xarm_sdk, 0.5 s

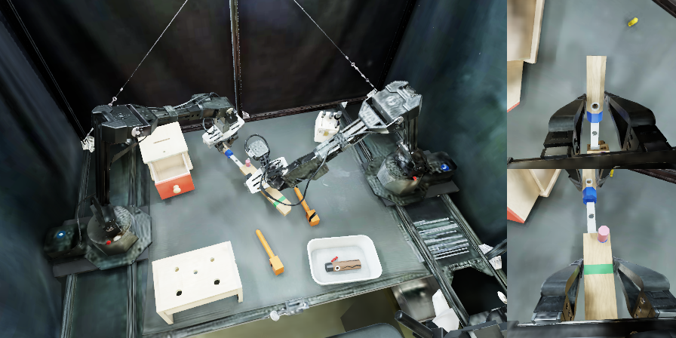R 99 18 69, 67 32 -67, 44 -90 1, 41. L 234 93 71, 18 8 -98, 49 -87 1, 25. Camera -510 150 905, 60 -13 -79, -22 -97 -1
right.set_servo_cartesian([99.4, 17.6, 69.1, 179.2, -47.6, 26.7])
right.set_gripper_position(588)
left.set_servo_cartesian([233.9, 93.2, 71.0, 179.2, -11.3, 29.6])
left.set_gripper_position(359)

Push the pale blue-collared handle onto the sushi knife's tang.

right.set_servo_cartesian([99.3, 17.7, 69.0, 179.3, -47.6, 26.7])
right.set_gripper_position(357)
left.set_servo_cartesian([225.7, 87.9, 70.5, 179.5, -11.3, 29.4])
left.set_gripper_position(0)
